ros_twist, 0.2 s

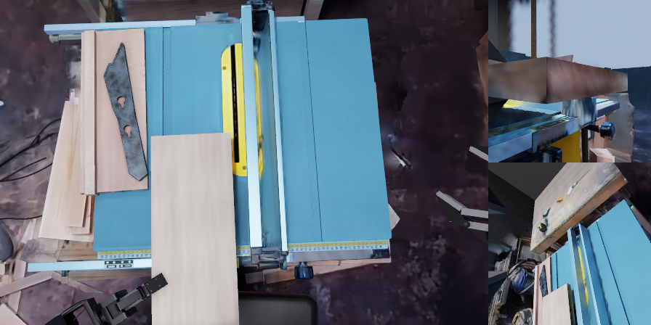R 358 -270 477, 62 47 -63, -78 46 -43, 60. L 197 169 68, 56 -83 2, 2 0 -100, 26. Camera 247 -4 1010, 22 1 -98, 4 -100 0

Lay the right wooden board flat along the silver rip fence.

right_twist: {linear: {x: 0.000, y: 0.000, z: 0.000}, angular: {x: 0.00, y: 0.00, z: 0.00}}
right_gripper: {position: 0.060}
left_twist: {linear: {x: -0.007, y: -0.003, z: -0.021}, angular: {x: 0.00, y: -0.02, z: 0.00}}
left_gripper: {position: 0.000}
